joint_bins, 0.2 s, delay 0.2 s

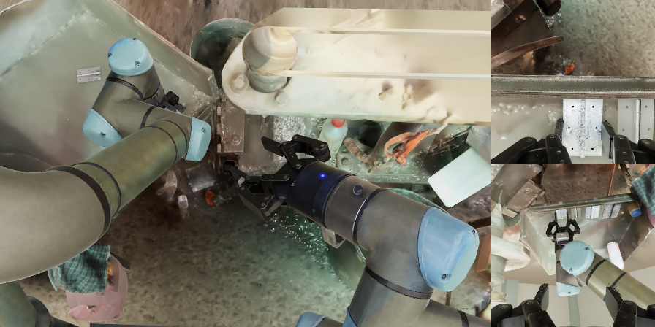R joints 71 -142 139 -118 -35 -46, 322 5 376, 53 69 -50, -75 66 11, 66. L joints 73 -68 116 -139 -90 -69, 534 234 15, -1 0 -100, -79 61 1, 44. Camera 80 -1 990, 36 2 -93, 3 -100 -1

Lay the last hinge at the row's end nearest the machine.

128 128 128 128 128 128 193 131 125 124 135 128 125 172
